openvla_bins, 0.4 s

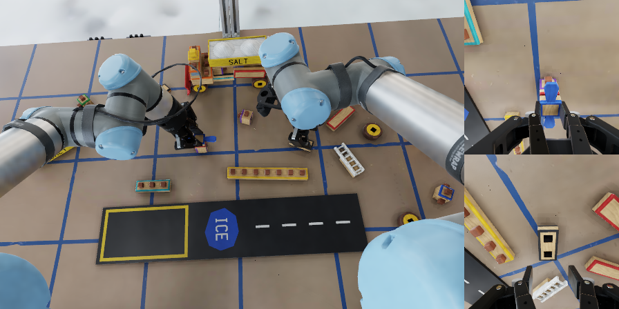R 212 -49 813, 41 50 77, 40 -85 34, 53. L -96 -46 833, 40 36 84, 2 -92 39, 31. Camera 807, -6 -39 -92

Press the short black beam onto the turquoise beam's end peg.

128 131 135 128 128 128 154 128 128 128 128 128 128 0
